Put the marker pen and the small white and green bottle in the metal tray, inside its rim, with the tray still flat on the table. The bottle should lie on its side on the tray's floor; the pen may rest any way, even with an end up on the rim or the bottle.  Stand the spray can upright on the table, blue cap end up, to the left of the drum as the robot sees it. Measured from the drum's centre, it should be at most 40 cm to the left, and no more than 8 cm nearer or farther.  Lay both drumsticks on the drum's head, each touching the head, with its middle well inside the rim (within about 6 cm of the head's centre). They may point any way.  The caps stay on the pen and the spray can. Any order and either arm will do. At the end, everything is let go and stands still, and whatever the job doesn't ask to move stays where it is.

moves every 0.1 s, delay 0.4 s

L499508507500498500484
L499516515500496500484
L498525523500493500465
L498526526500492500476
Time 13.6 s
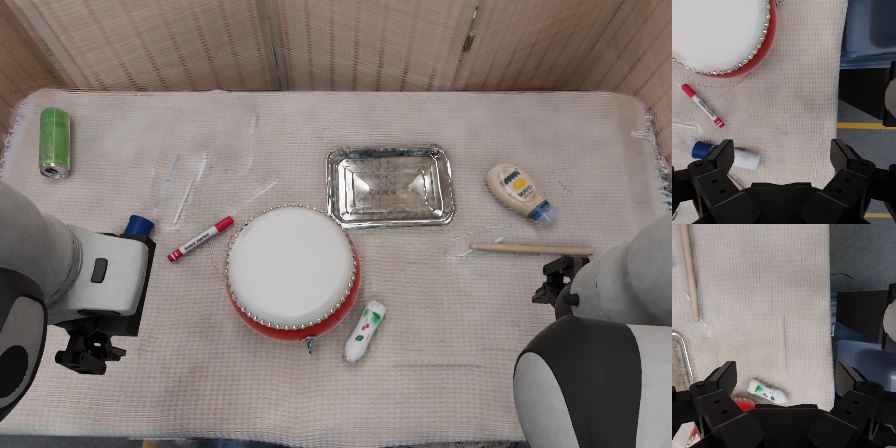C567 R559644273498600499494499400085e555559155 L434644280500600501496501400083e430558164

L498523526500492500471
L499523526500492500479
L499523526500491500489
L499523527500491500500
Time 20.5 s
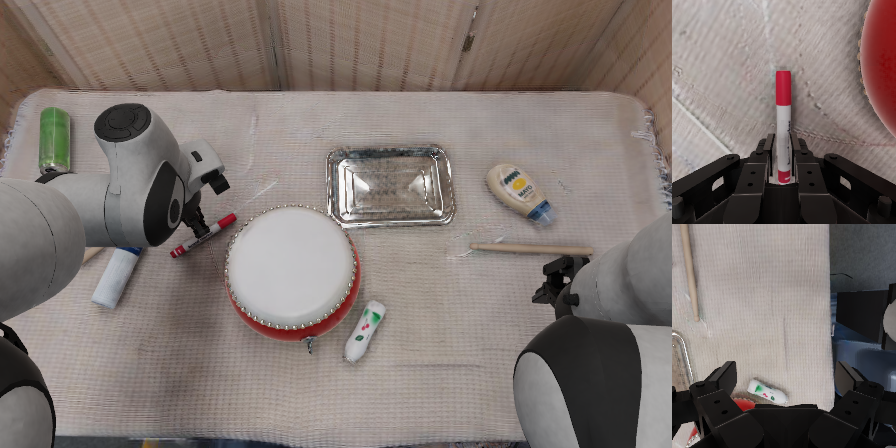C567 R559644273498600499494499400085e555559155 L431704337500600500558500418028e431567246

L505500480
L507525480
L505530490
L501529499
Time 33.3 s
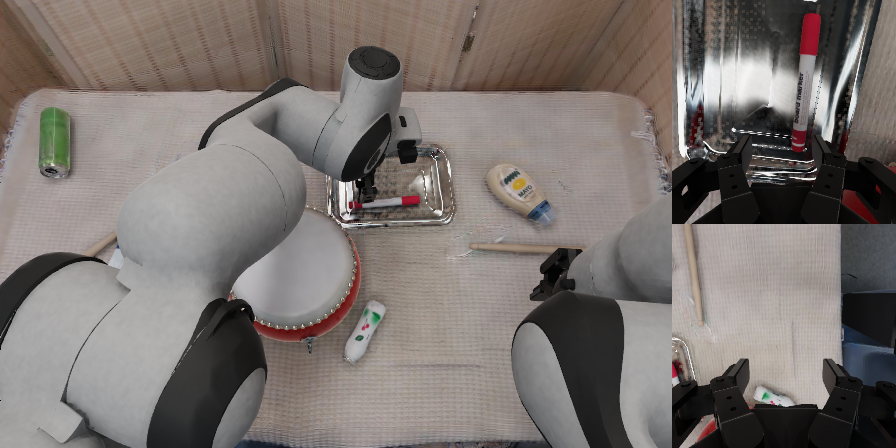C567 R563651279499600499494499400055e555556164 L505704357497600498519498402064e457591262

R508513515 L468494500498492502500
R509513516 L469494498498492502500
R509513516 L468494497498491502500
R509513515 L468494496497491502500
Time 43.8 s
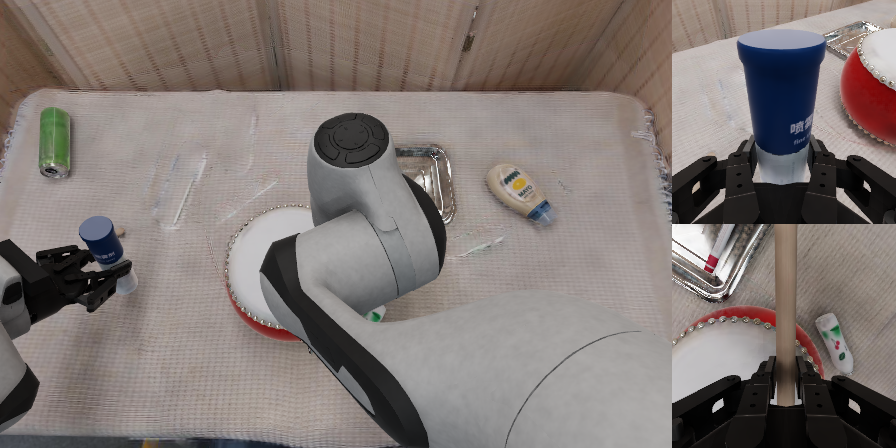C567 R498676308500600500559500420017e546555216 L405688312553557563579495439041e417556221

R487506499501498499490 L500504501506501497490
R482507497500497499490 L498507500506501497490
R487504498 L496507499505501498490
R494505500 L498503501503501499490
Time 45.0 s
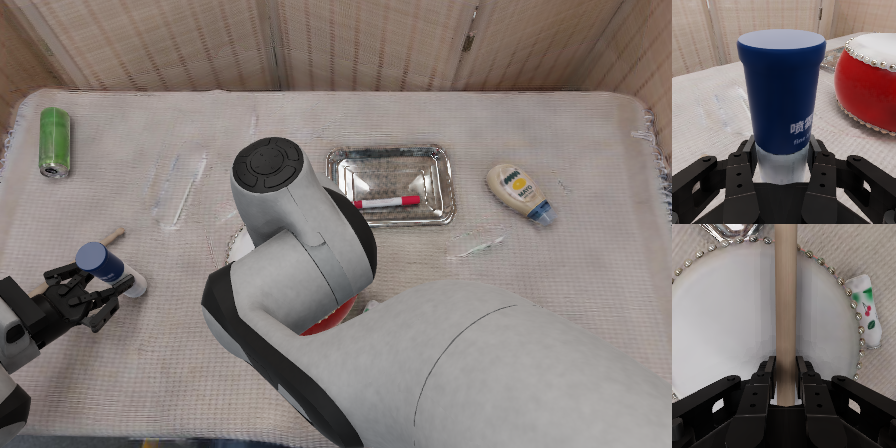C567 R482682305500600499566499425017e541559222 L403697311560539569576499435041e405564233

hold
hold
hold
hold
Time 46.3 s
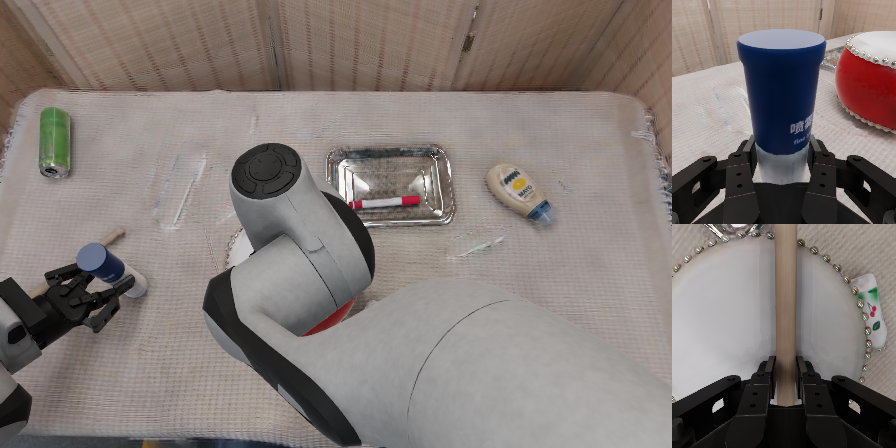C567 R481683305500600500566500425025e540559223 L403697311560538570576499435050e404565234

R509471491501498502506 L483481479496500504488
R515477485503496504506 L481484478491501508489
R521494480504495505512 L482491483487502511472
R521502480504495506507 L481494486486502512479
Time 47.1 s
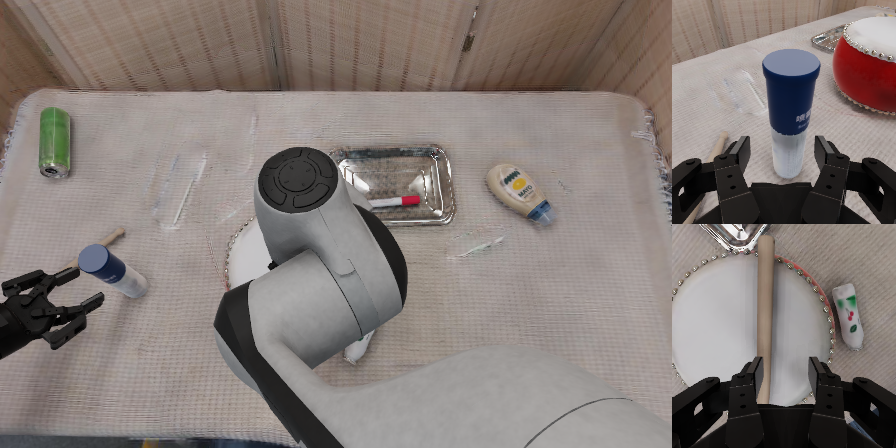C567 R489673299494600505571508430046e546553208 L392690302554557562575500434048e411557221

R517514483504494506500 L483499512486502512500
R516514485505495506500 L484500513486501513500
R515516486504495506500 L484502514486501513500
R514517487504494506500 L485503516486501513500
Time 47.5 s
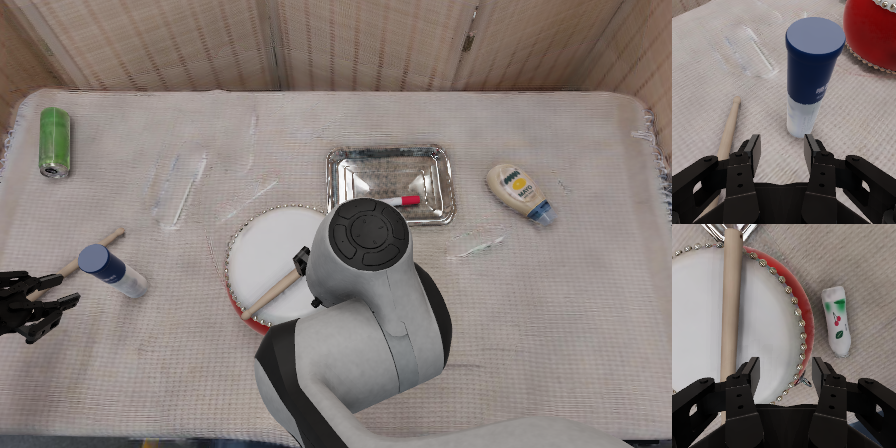C567 R497678292485598510576518437046e549552200 L383690302542578547573502431040e416555219

R513519488504494506500 L485506516486502513500
R512520489504495505500 L484509515486502513500
R510521491504496504500 L486512514486501512500
R507518494503496504500 L487511512488501511500
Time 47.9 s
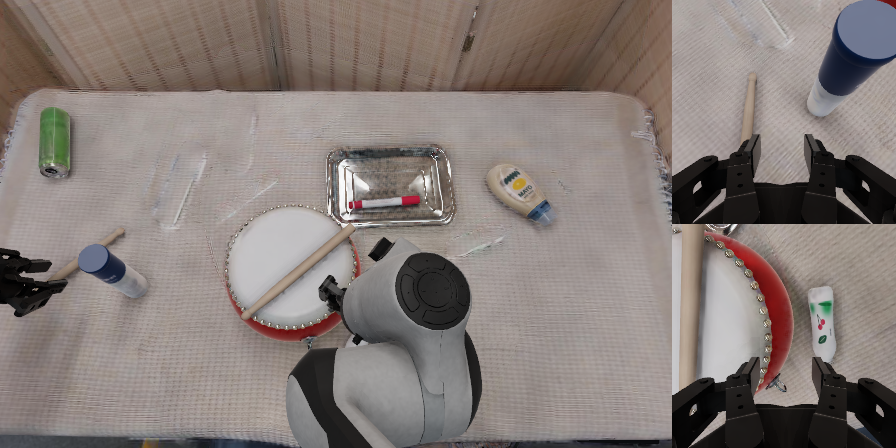C567 R504685286475596515579529446046e550551198 L376690309525593527571501429040e417557224

R505514495503497504500 L489509509491501509500
R503511498502498503500 L493508505494500506500
R501509500 L494508503496500504500
R500508500 L496508503497500503500
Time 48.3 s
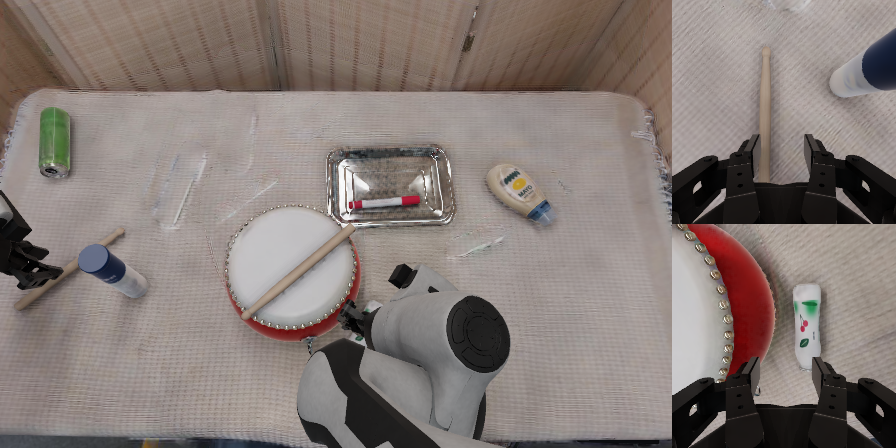C567 R508693282470594517581535452046e550552201 L372694314511599511569500428040e416560231

R501506500501499501500 L497507503498500503500
R501506499 L497506503498500503500
R501507499 L496506503498500503500
R500507499 L496506503497501503500
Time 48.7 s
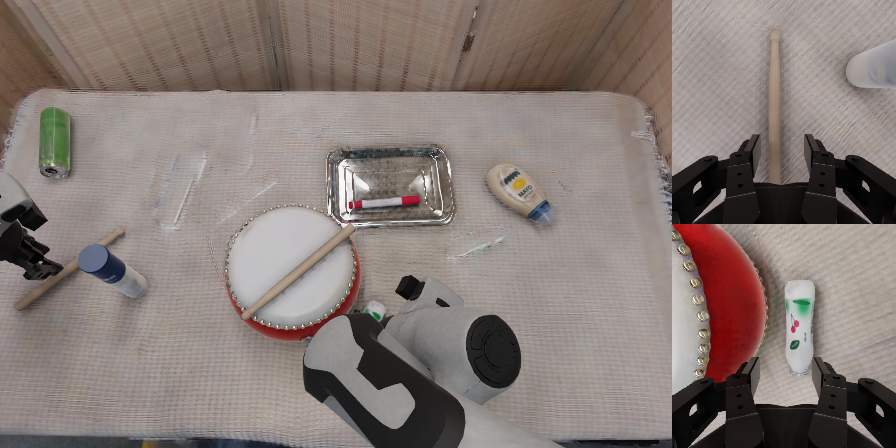C567 R509697281467593518581537454046e547552205 L370698316505600504569499427040e416563236

R499504500 L497504502
L499501501
hold
hold
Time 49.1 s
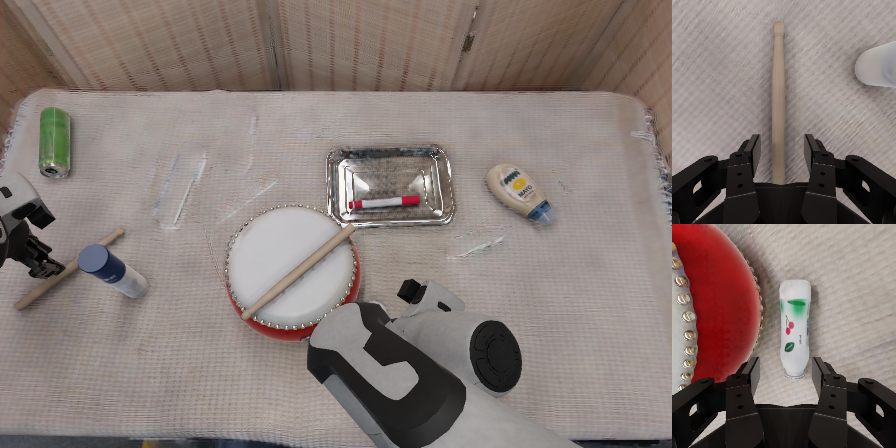C567 R510699281466592519581538455046e546553207 L369701317501600500568500427040e417564239

hold
hold
R498509501 L500509500
R497518502 L500518500
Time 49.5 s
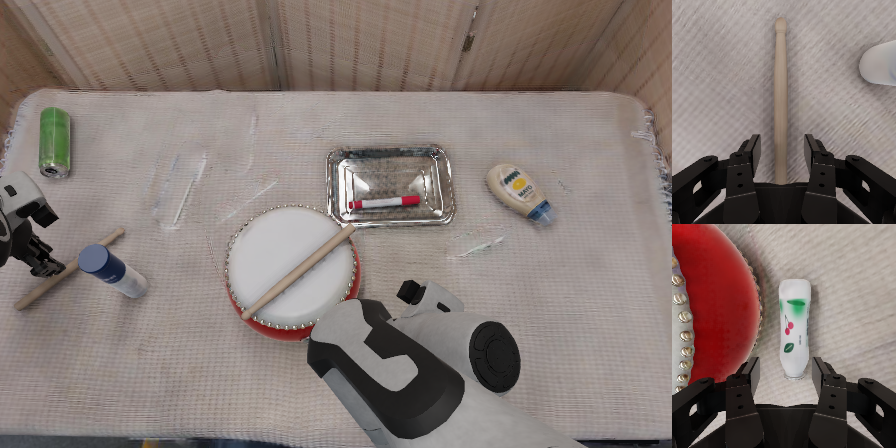C567 R509699281466592519581539455046e545554209 L369701317501600500568500427040e416565240

R496524503 L499525501
R497519505 L499521503
R497512504 L499514503
R499506502 L500507502
R499506501 L500508501
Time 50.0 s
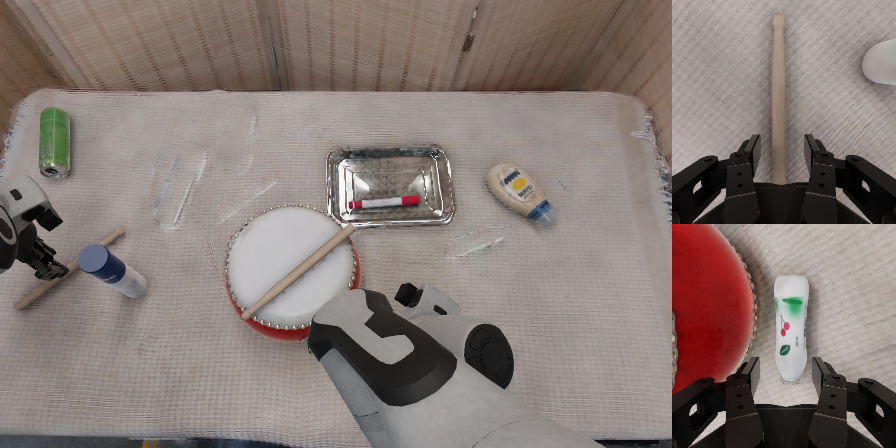C567 R509706281466592518581538455046e542555214 L369707317500600499568499427040e416567243

R499507501 L500508501
R498508501 L499509501
R498508502 L499509502
R499503502 L499505502
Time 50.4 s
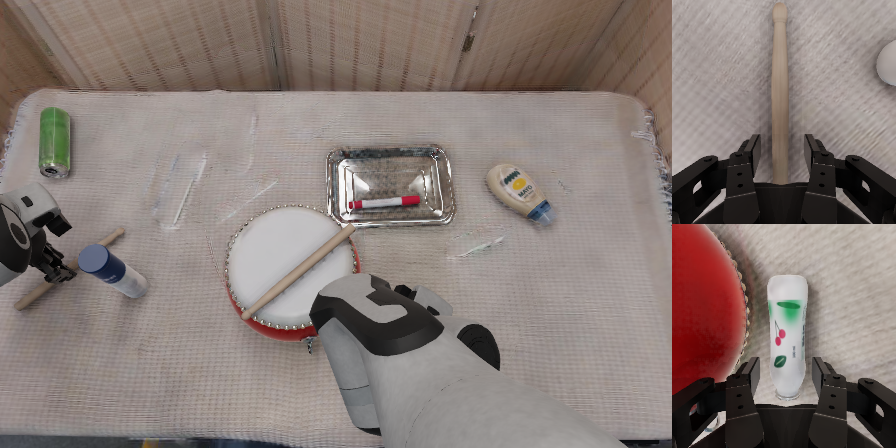C567 R508710282466592519581538455046e537558220 L369711317500600499568499427040e415570246

R499503501 L500505502
R499504500 L500506501
R499504500 L500505501
R500502501 L499503501
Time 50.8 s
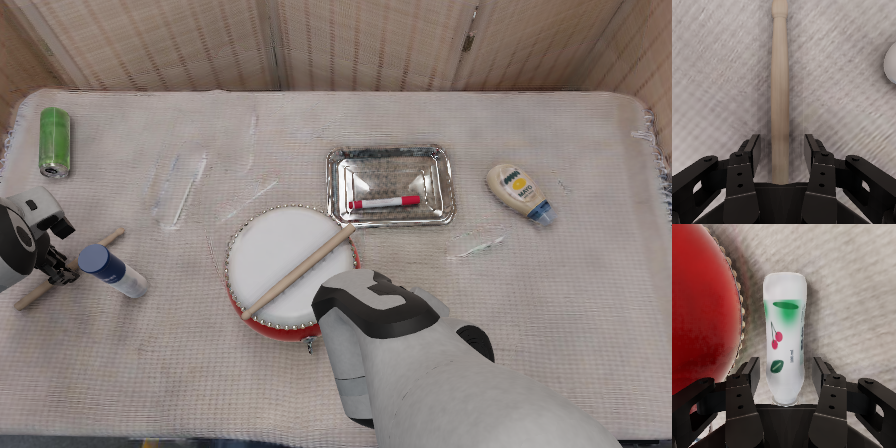C567 R507713282467592519581538455046e536560222 L369714317500600499568499427040e414571247

R499500501500499501460 L500501502501500500461
R499501501500499501460 L500501501501500500461
R500501501500500501460 L500502500501500500464
R500501501500500500466 L500502500500500500475
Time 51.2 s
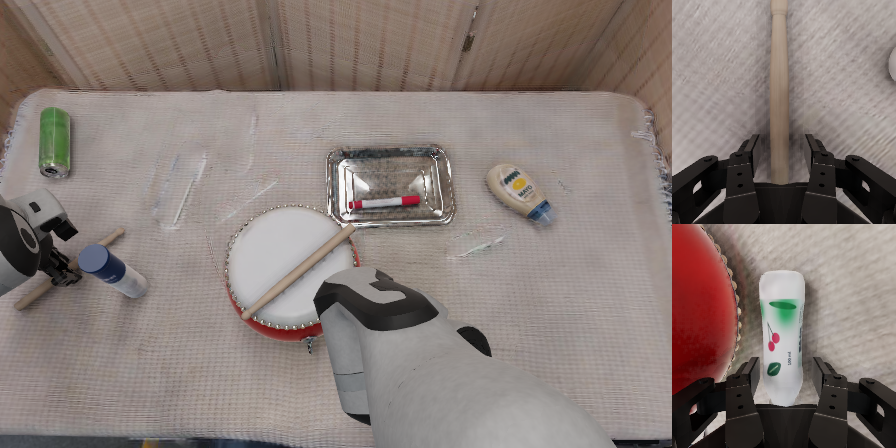C567 R507714282467592519581538455046e535560223 L369715317500600499568499427040e414572248

R500501500500500500466 L500501500500500500484
R500501500500500500466 L500501500500500500484
L500501500500500500484
hold
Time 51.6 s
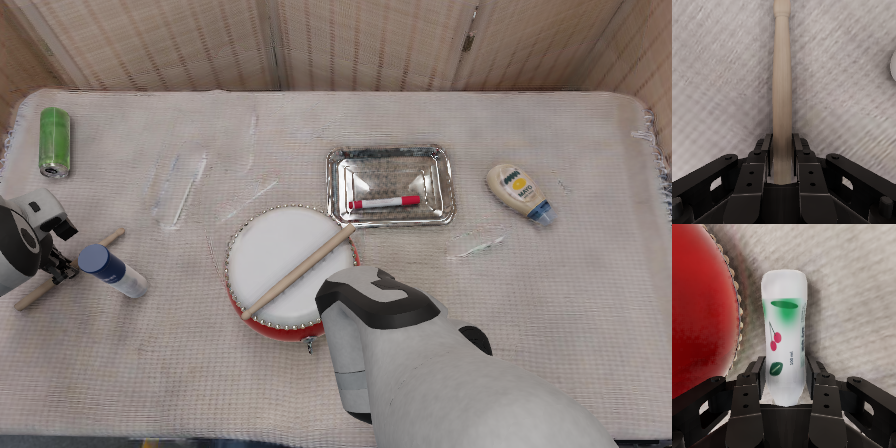C567 R507714282466592519581539456034e535560223 L369715317500600500568500427016e414572248

R501497500 L500498500
R502494500 L500494500
R503489499 L500489500
R502485498 L500485500
R501488498 L500489499
R500495498 L500495498
hold
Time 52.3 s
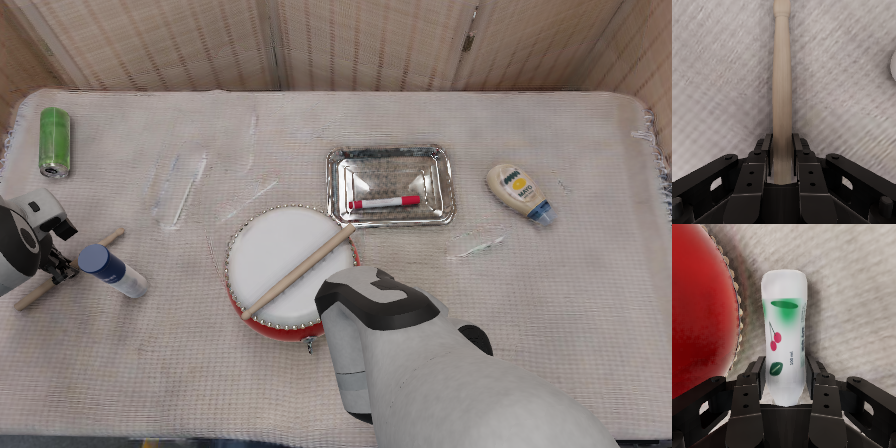C567 R508712282466592518581539455034e536560222 L369714318500600500568500427016e414571248

L499498500
R500498501 L499497500
R500498501 L499498500
R500498500 L500498500
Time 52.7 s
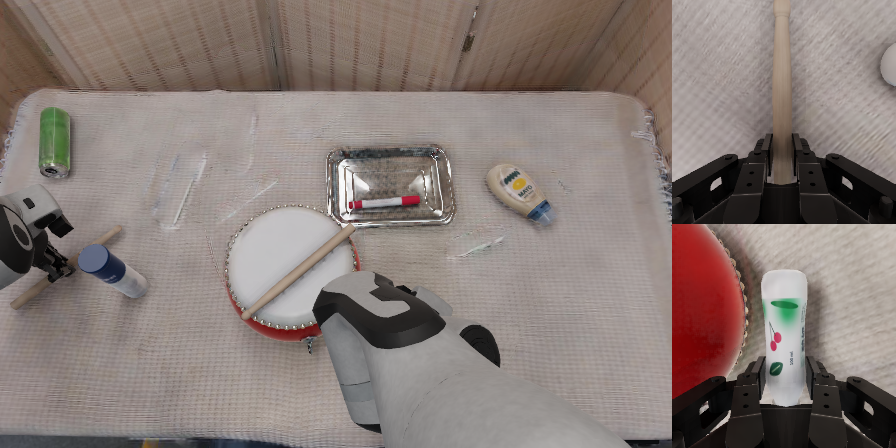C567 R508710282466592518581539456034e538558220 L369712317501600500568499427016e414570246

hold
hold
hold
hold
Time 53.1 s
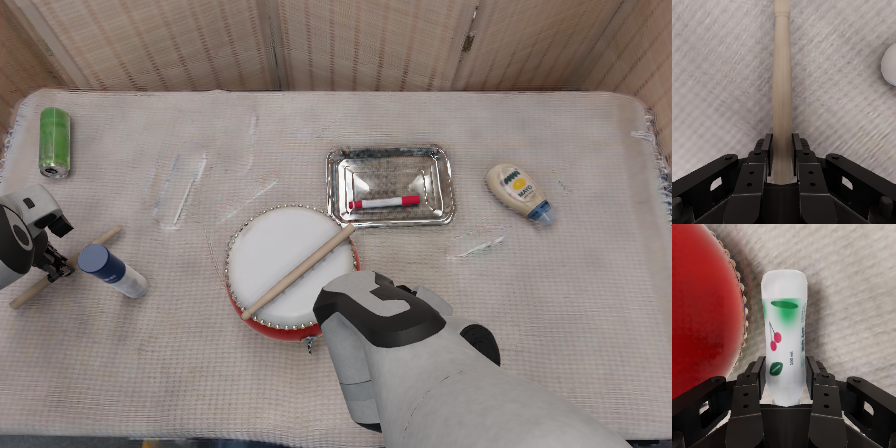C567 R508710282466592519581539455034e538558220 L369712318500600500568500427016e414570246

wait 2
R505489499 L500484500
R511478498500499500490 L501468500
R515470502500492500490 L503451500
R515471505500486500490 L504448499
R513481511499487501490 L506457499
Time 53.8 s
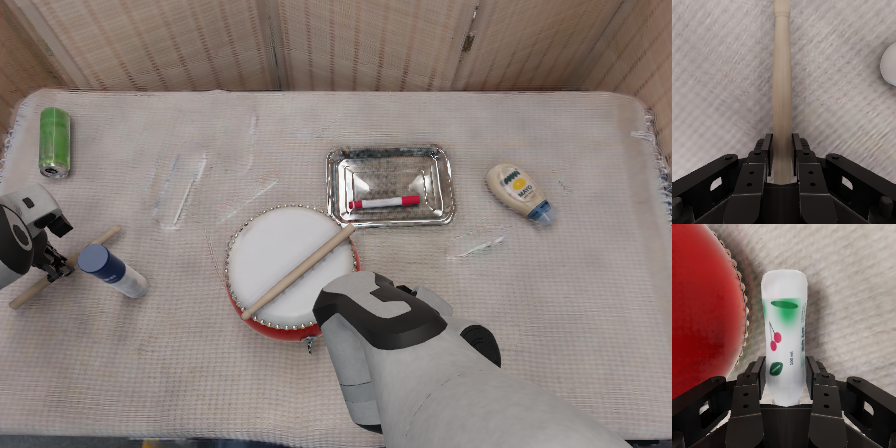C567 R509707282466592519581539456034e541556216 L369708318500600500568500427016e416567242

R510488513499490501490 L507464499
R506492513499490500490 L508469499
R503495509499494499490 L505481499
R503495511499494500490 L508481499
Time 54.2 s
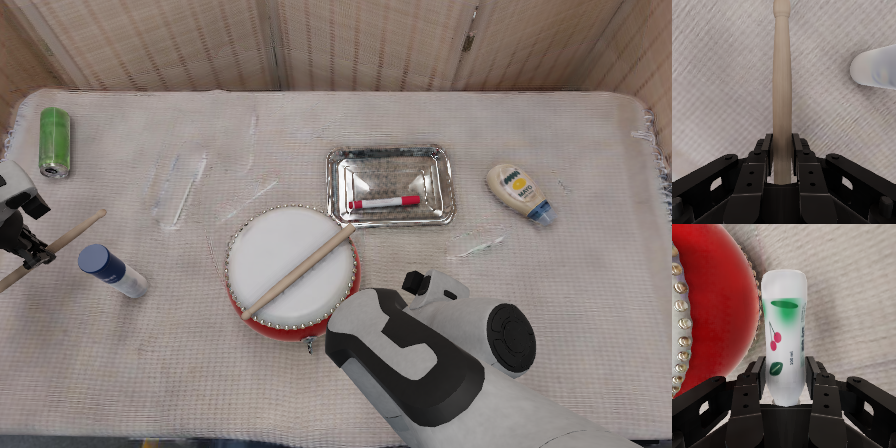C567 R515697285463592513587540471034e548553208 L371687318500600500568500427016e419560232

R504495513500491500490 L513478499
R506494519500490501490 L518468500
R508496522499488501490 L523470499
R507497523499485500490 L526480499
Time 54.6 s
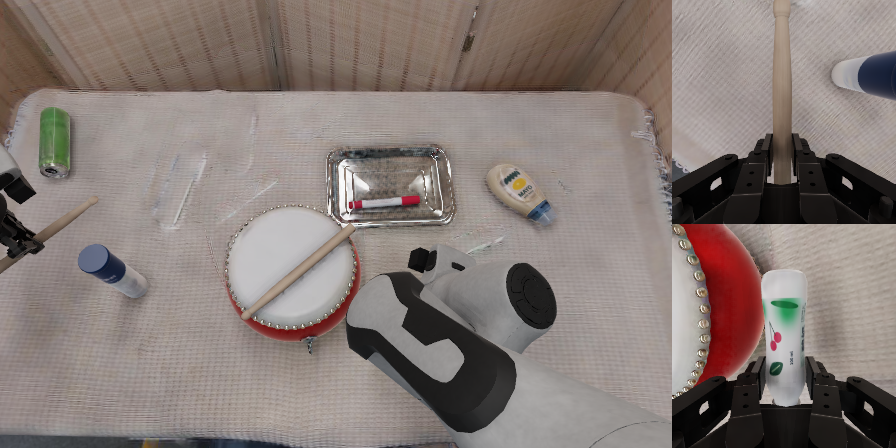C567 R516695288463592509590539479034e551553208 L373679317500600500568500427016e421557225

R504498517499491500490 L518492500
R503498517499491500490 L519494500
R504499518500486500490 L522494499
R507498528499485500490 L534493500
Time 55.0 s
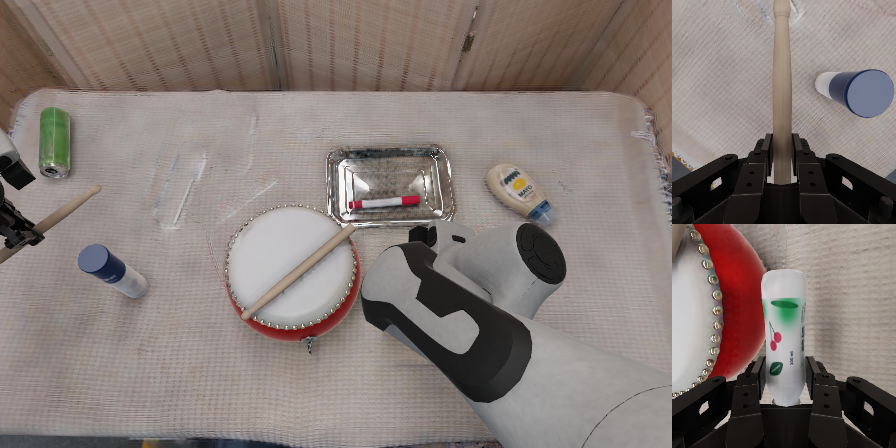C567 R519692297461592502592539496034e551554212 L382668317500600500568500427016e423554218

R508500528499485501490 L535494500
R506502524499484500490 L531498499
R504501524500484500490 L531498499
R506501525500484500490 L533497500500501500490
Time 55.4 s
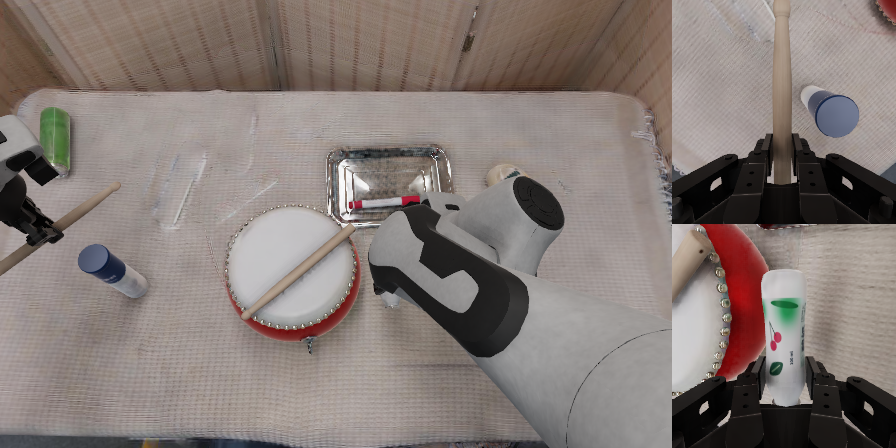C567 R521691305462592495591539512034e550556219 L393665317500600500568500427016e425553214

R507501525499485501490 L533498500
R507503525499485501490 L532499499
R506503525499484500490 L532500499
R505504525499484500490 L533500500
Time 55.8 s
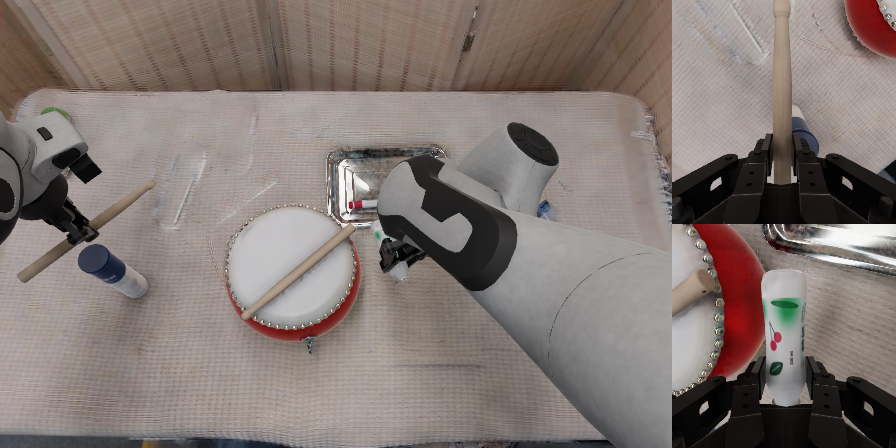C567 R523691314464592486586538534034e548561229 L407663317500600500568500426016e427552210

R505504525499484500490 L533501500
R506505525500484501490 L533502501
R506505524500484501490 L533502500
R505505524499485500490 L533503500
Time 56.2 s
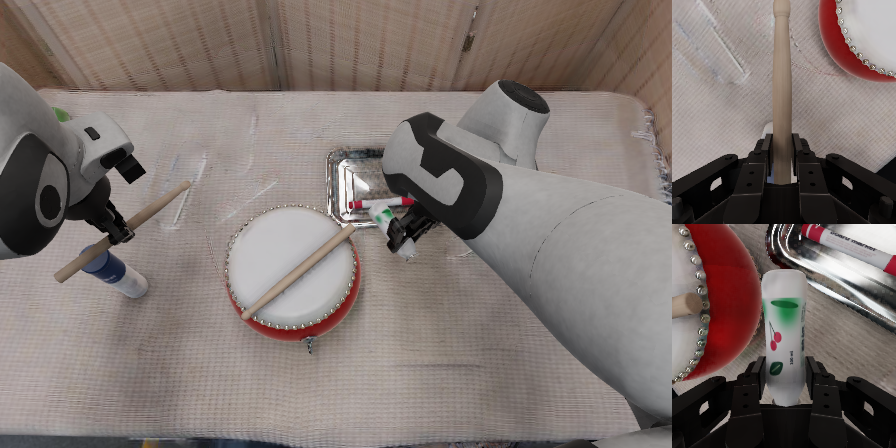C567 R526692324468592478576539553034e547567239 L420663316500600499567499426016e429552208

R505506525499485500490 L533503500
R506508526499484500490 L533505501
R506509525499484501490 L533506501
R506509526499484500490 L533508502
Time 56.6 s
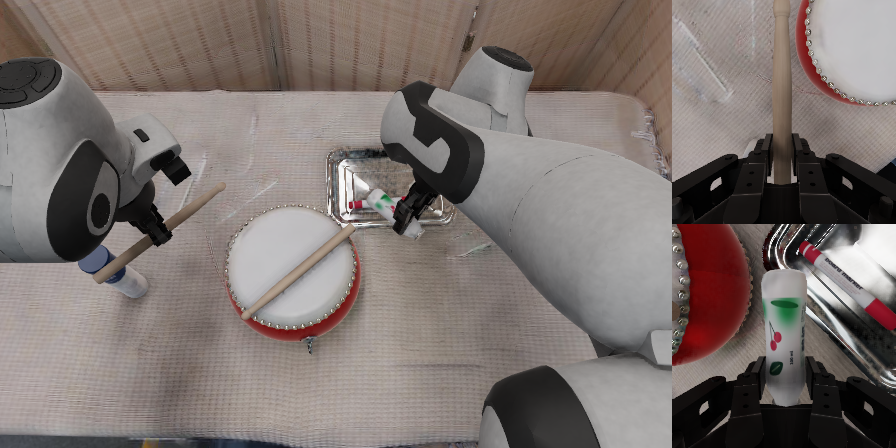C567 R529694334474592471561539569034e547575248 L434664316500600499567500426016e431552208

R505509526500484500490 L532508502501501499490
R505511526499484500490 L532510502
R505513525499485501490 L532511501
R506515525499486501490 L532514501
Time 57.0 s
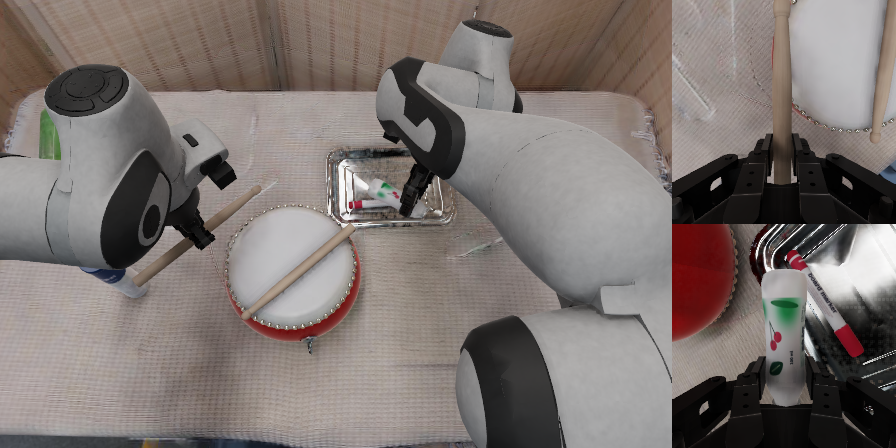C567 R532697344482592466544539581034e547586258 L448666315500600499567500426016e433552209

R505515523500486500490 L529514502
R502509513499491500490 L517509503
R500510509499494500490 L513509503
R501510508499493501490 L512510503
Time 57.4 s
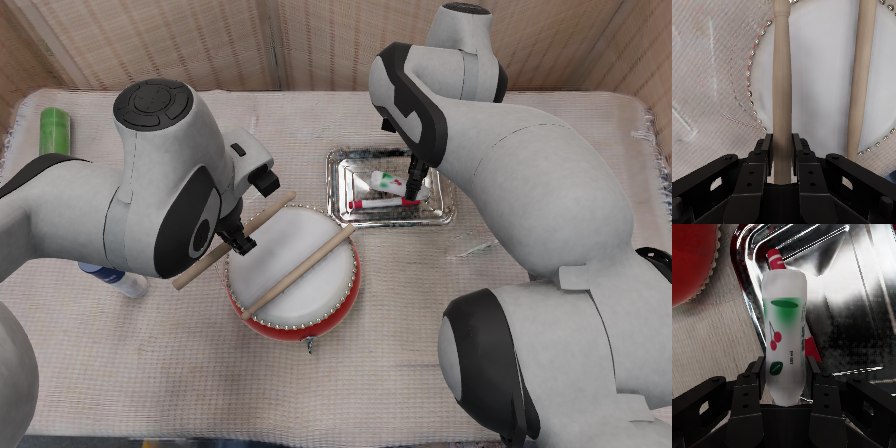C567 R535703356491592462522539589034e547602266 L463672314500600500567500425016e436553213

R502513510500492501490 L516514502
R500511507500494500490 L513511502
R500508504 L506507502
R499506502 L503507502
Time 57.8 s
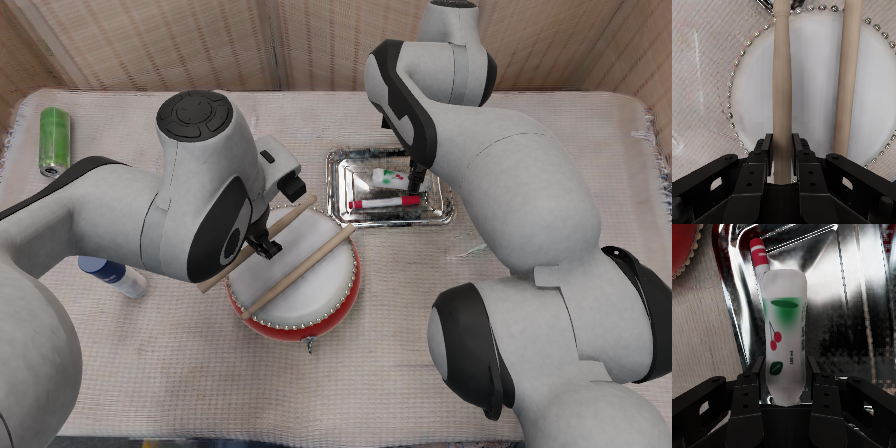C567 R536707360495592461514539591034e547612270 L468675315500600500567500426016e437553216

R499507501 L503509502
R499508501 L504509502
R498506501 L504507502
R498507501 L504507502
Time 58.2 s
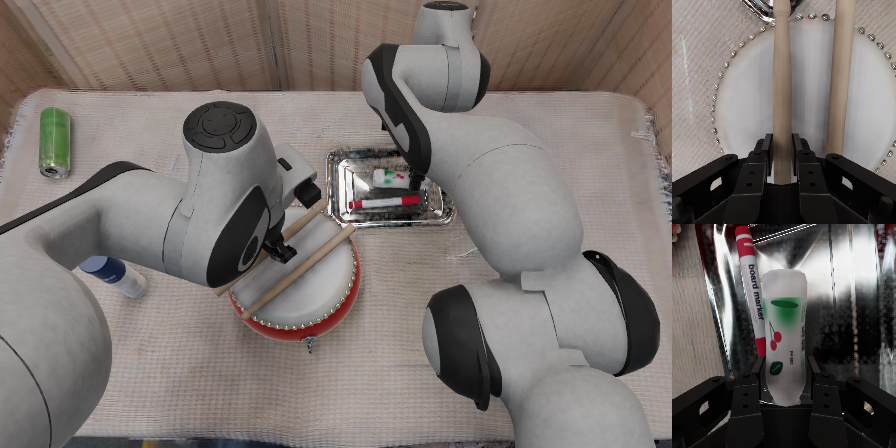C567 R536710362497592461509539592034e548620271 L471679314500600500567500426016e438554219

R499505500 L503506502
R499503499 L502503501
R498501499
R498502499499500501516 L501500501500500500518
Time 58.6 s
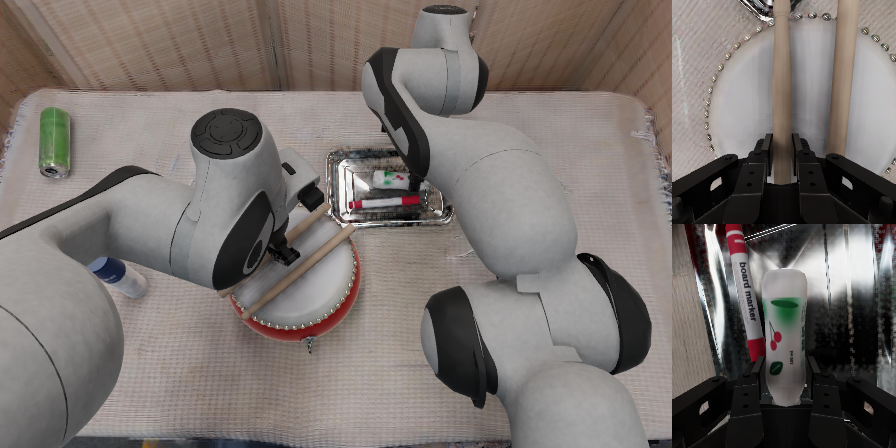C567 R537713362497592461509539592034e548622272 L472682315500600500567500426016e439555221

R498502499499500501516 L501501501500500500518
R499502499500499501516 L501501501500500500518
R498502500500499500510 L501501501500500500509
R498502500
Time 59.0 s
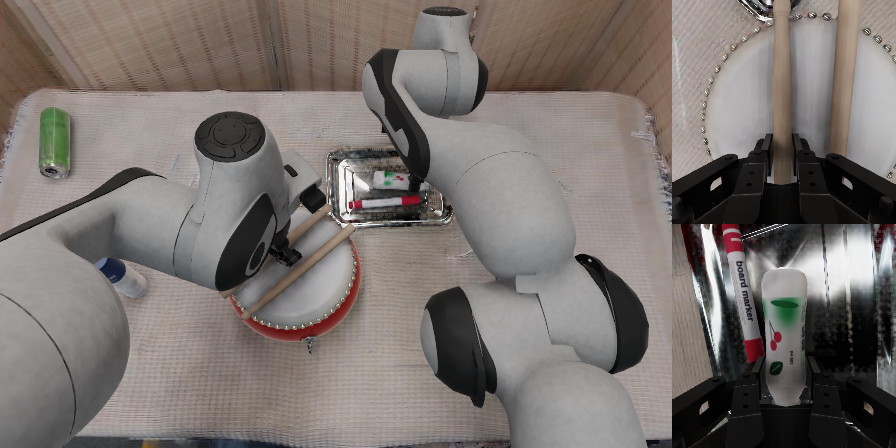C567 R537713362497592461510539592034e548623272 L472682315500600500567500426016e439555221

R499502499
R500502500
R500502499
hold
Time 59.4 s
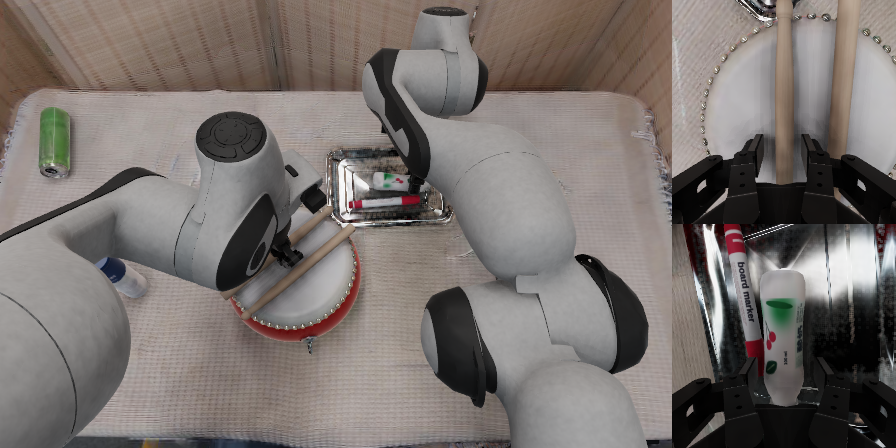C567 R536713362496592461509540591050e548624272 L473683315500600500567500426034e439555222

hold
hold
hold
hold
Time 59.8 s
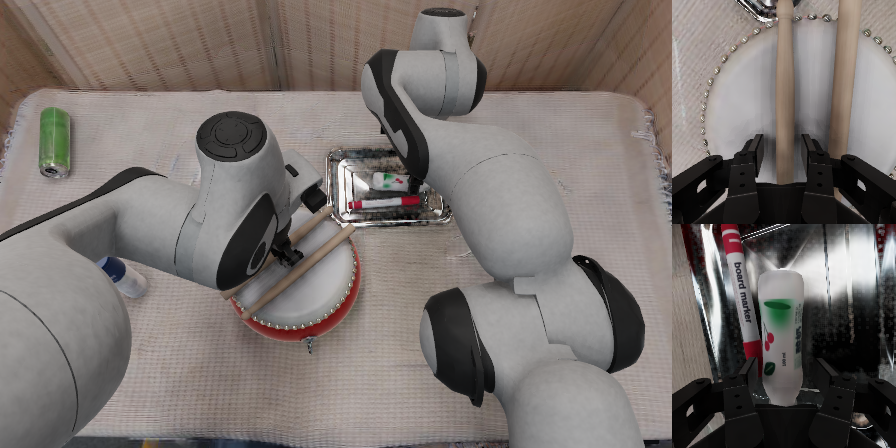C567 R536714362497592461509540591050e548625272 L473683315500600500567500426034e439555222

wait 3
R500487502 L500489500
R501474504 L500477500
R501460500500500500535 L499463499500500500540
R502456493500501500535 L499459497499500500540
R502461482500501500532 L500460497499500500540
R502466477501500500523 L501462498499501499538
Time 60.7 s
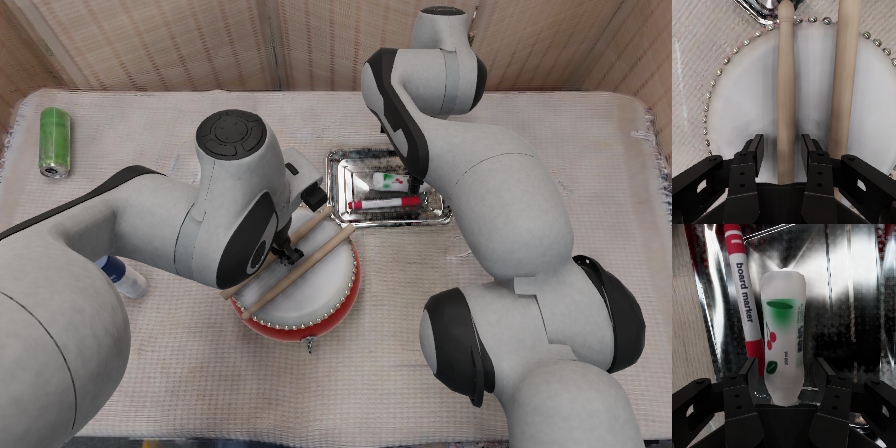C567 R536709363497592460508540591050e548621271 L473679316500600501567500426034e439555219

R501474478501499500514 L501467498499501499528
R501478483501499500505 L500473498499500500519
R501489493 L500487498499500500510
R501498499 L500497498
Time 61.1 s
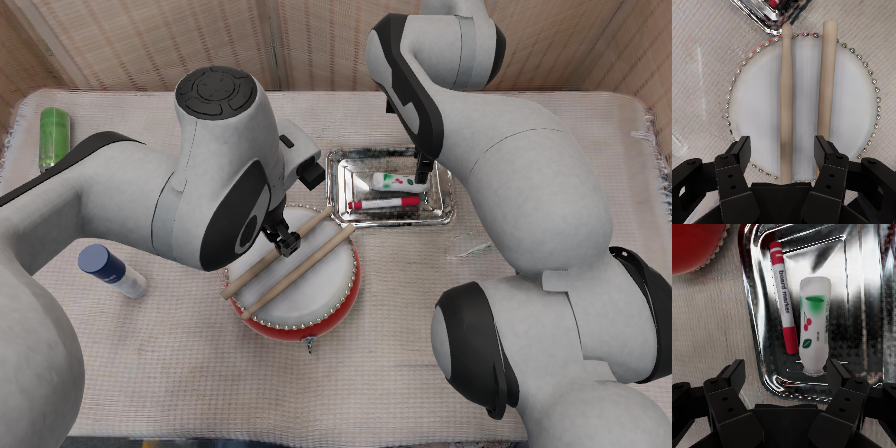C567 R537692357496592460509540591080e548606268 L473662316500600501567501425066e437552212

R500502502 L500502498
R500500502
R499498502
hold
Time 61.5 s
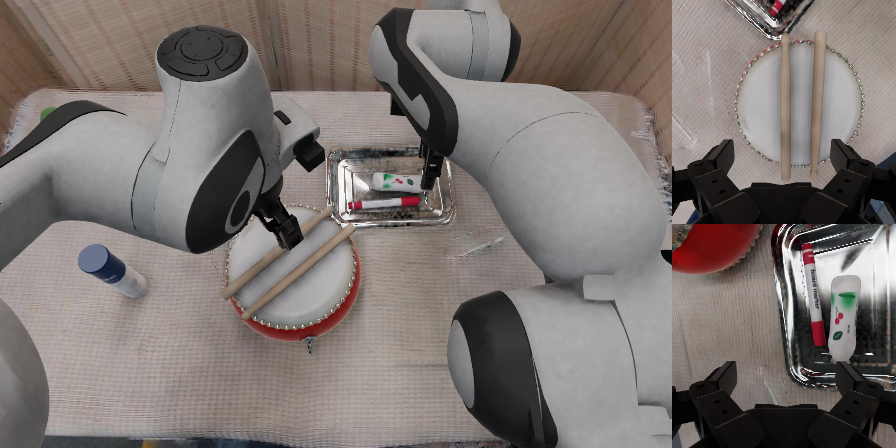C567 R537687352496592461508540591085e548594263 L472655315500600500567500425085e436552208

hold
hold
hold
hold
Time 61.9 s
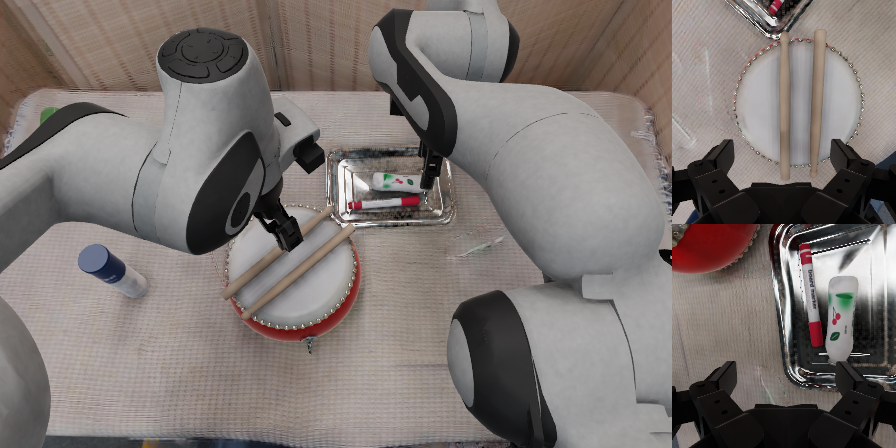C567 R537687353496592461508539592085e548594263 L473655315500600500567500425085e436552208

hold
hold
hold
hold
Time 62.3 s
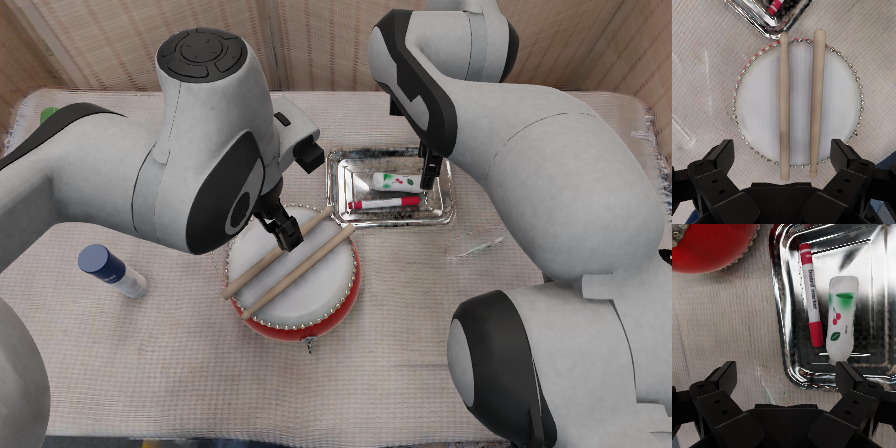C567 R537687353496592461508539592085e548594263 L473655315500600500567500425085e436552208

hold
hold
hold
hold
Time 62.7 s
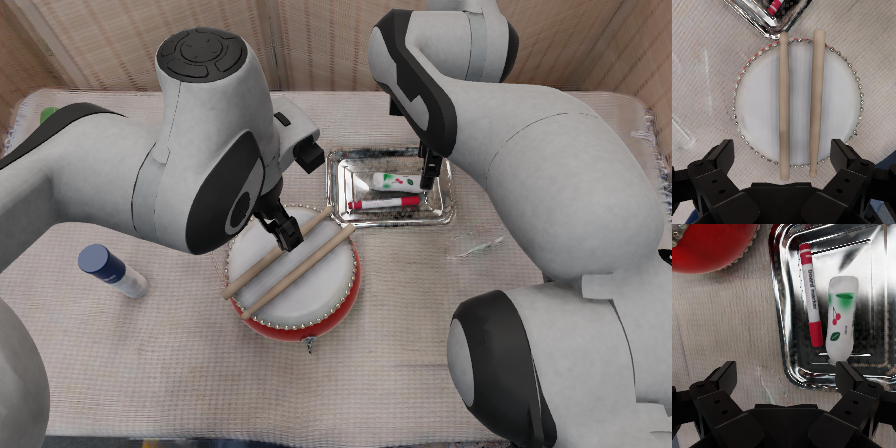C567 R537687353496592461508539592085e548594263 L473655315500600500567499425085e436552208

hold
hold
hold
hold
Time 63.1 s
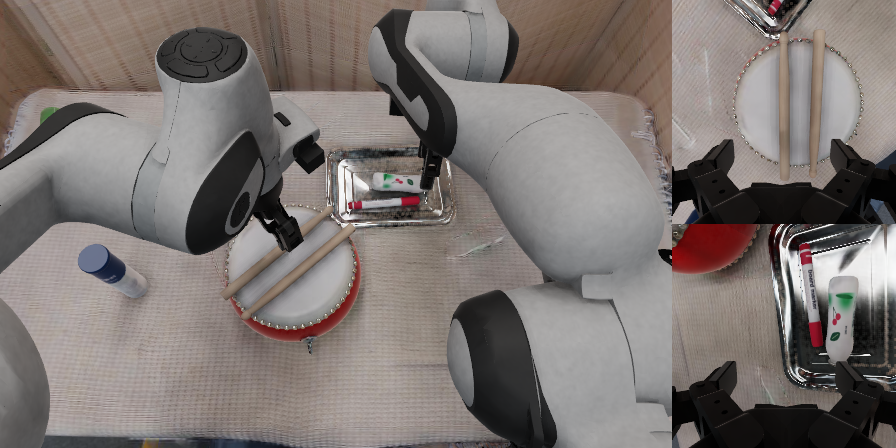C567 R537687353496592461508539592085e548594263 L473655315500600500567499425085e436552208

done
